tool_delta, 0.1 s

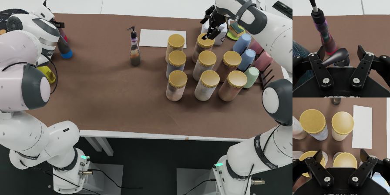R 275 816 765, -41 90 12, 1 -13 99, 88. L -471 855 844, 5 70 71, 100 -1 -6, 72. Camera 1077, 0 90 44, 100 0 0

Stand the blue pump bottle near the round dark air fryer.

R500500500 L501501495500500500499
